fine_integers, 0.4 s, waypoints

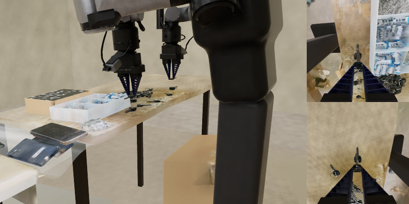R 357 -345 62, -5 0 -100, -99 16 4, 22. L 327 46 62, -4 -1 -100, 100 -5 -4, 22. Camera -235 892 298, 47 -84 -25, -87 -49 0
35705,-34516,6195,20070,-23687,-433,2241,32747,4620,6233,-22592,-21447,572,2237

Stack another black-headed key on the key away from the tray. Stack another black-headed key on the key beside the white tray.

35317,-34557,2762,20021,-23657,-519,1090,32261,4785,2753,-22555,-21411,604,1102
